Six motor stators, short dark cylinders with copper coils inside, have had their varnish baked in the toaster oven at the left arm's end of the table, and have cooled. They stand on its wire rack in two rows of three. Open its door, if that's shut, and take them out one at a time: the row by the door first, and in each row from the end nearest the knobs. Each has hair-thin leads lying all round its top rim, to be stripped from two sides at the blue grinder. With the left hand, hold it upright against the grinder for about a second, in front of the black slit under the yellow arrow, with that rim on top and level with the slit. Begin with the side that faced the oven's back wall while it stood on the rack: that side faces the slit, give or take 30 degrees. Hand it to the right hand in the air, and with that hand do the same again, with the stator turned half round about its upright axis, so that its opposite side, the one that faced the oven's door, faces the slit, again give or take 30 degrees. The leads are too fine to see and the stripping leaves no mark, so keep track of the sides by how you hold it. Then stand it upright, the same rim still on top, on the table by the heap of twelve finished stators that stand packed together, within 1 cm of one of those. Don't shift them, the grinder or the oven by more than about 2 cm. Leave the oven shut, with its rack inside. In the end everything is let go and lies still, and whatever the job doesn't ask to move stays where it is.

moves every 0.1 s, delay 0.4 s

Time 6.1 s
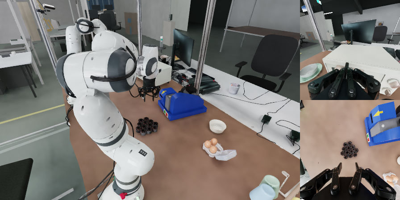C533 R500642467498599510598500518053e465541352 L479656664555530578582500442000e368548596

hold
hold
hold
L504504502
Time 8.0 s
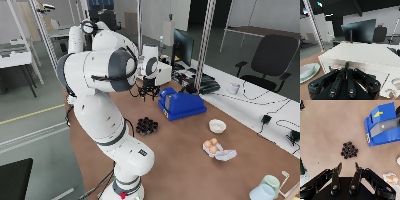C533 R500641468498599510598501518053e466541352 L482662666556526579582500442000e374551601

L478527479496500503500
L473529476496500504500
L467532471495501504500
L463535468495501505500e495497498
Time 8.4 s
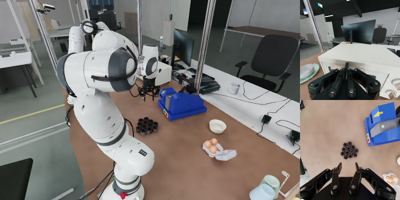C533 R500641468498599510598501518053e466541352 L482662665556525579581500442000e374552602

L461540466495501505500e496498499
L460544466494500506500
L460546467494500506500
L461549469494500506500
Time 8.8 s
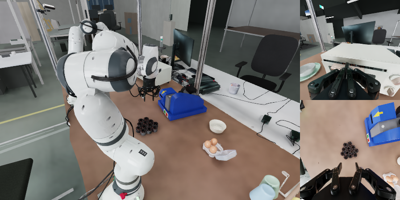C533 R500641468498599510598501518053e466541352 L478663662557523579582499442000e374551600

L460548471494499506500
L459544472495499505500
L464541477496498504500e511509514
L469536480499498502500e515513519
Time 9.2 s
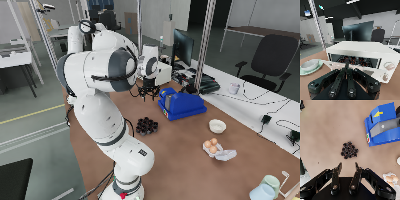C533 R500641468498599510598501518053e466541352 L470668654558523579581499441000e372550599

L474531484
L476529488499497502500
L487514487499497501500
L499498484e496500505
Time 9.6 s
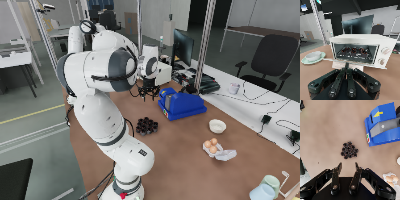C533 R500641468498599510598501518053e466541352 L460679646558528577580499440000e374551600

L506485483e490493496
L509478485500497501500
L504483494501497503500
L499488500502498504500
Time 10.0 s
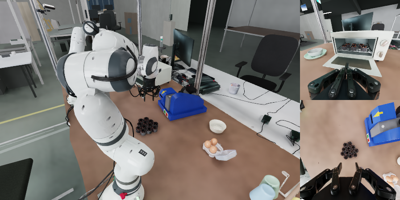C533 R500641468498599510598501518053e466541352 L456686641558528577580500440000e377554605

L495494504501498505500
L493499505501498506500
L492500504501498506500
L492500503501498506500
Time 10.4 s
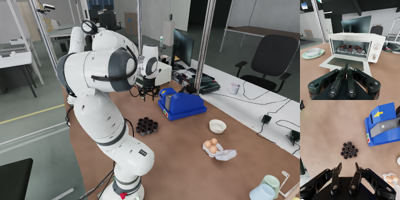C533 R500641468498599510598501518053e466541352 L460682635558528576580496440000e376554605

L494499502500498504500
L497497501
L499497500
hold
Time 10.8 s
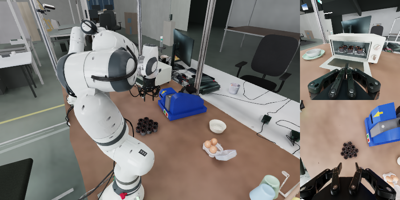C533 R500641468498599510598501518053e466541352 L460681636557528577581498441000e375553604

hold
L499502500
L499502500
L499502500
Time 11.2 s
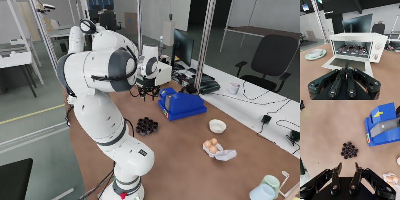C533 R500641468498599510598501518053e466541352 L459680636556529578581500442000e374552602

L499502500
L499502500
L499502500
L499502500
L499502500
L499502500
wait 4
L511503503500503500514
L521505506500506500510
L535507509500510500523
L546510513500513500511
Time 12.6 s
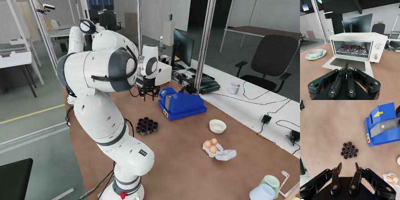C533 R500641468498599510598501518053e466541352 L458680636556529578581500442000e374552602

L552512515500514500527e509523544
L554514516499514501514e509526547
L554516518499512501526
L552515518499511501514
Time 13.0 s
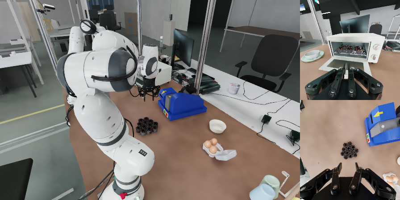C533 R500641468498599510598501518053e466541352 L463680637560528575578500437018e374553604

L542511512500508501513
L537509511500507501500
L532507510500506501500e505520525
L530506510501505501500e504519523
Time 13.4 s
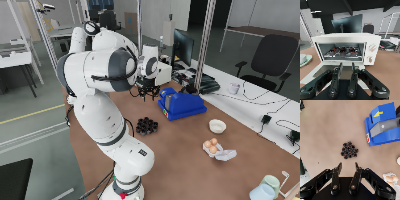C533 R500641468498599510598501518053e466541352 L475682642569528566569499428045e376557614

L526505511501504500500
L521505508501504500500
L519505505500503500500
L518504504500503501500
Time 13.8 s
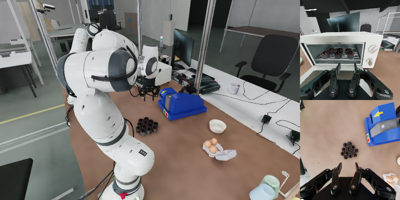C533 R500641468498599510598501518053e466541352 L484684646572529563566499425052e378562620

L518503504501503501500
L517503505501503500500
L516503506501503500500
L516504506501503500500
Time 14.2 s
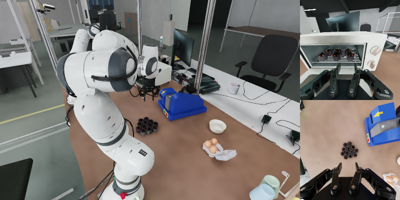C533 R500641468498599510598501518053e466541352 L488685649572529563566499425052e378565624

L514504505501503501500
L512504503501503501500e501510511
L510504501501503501500e500508510
L509503500501503501500
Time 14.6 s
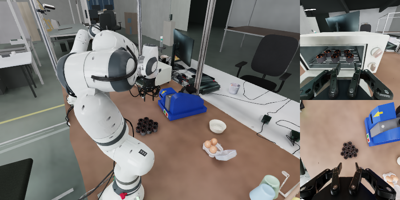C533 R500641468498599510598501518053e466541352 L491685650572529563566499425052e379567625

L509502499501504500500
L509501498501504500500
L507501499
L504502500
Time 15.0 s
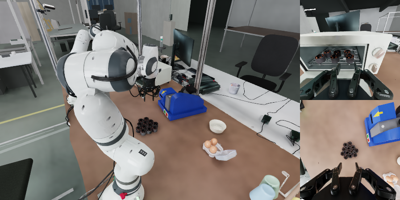C533 R500641468498599510598501518053e466541352 L492686651572529563566499425052e379568626

L503501500
hold
hold
hold
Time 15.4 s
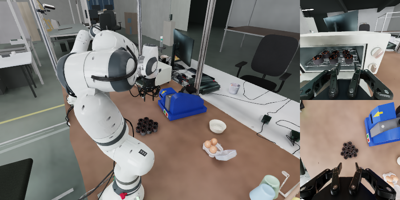C533 R500641468498599510598501518053e466541352 L493686651574529561564500423052e379569627

hold
hold
hold
hold
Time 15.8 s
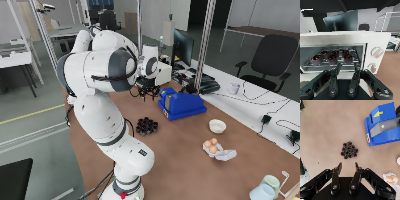C533 R500641468498599510598501518053e466541352 L494686651574529561563500423052e379570628

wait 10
L504499504
L510500508
L515500512
L518502515
L519504515
L519508513
L519510511
L518511510
L515511507
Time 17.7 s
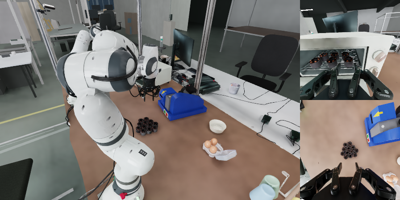C533 R500641468498599510598501518053e466541352 L497685654574529561563500422052e379570628

L514511506
L514511505
L513510503e512510499
L511511502e513509498
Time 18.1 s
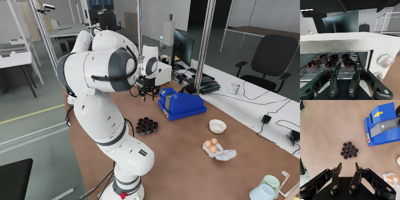C533 R500641468498599510598501518053e466541352 L500685657574529561563500423052e380572630

L509513502
L508514501
L507514501
L507512500
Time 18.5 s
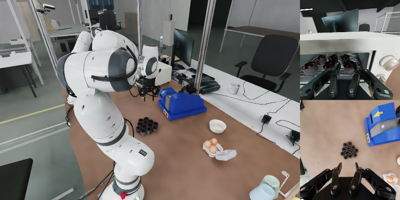C533 R500641468498599510598501518053e466541352 L502686659574529560563500422052e381574631

L507510500
L507508500
L507507500
L507506500
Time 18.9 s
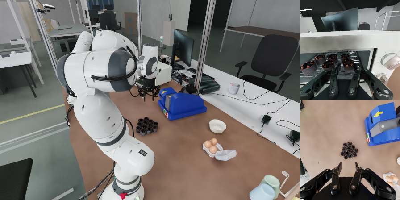C533 R500641468498599510598501518053e466541352 L503687659574529560563501422052e382574631

L506506499
L504504499
L502502500
hold
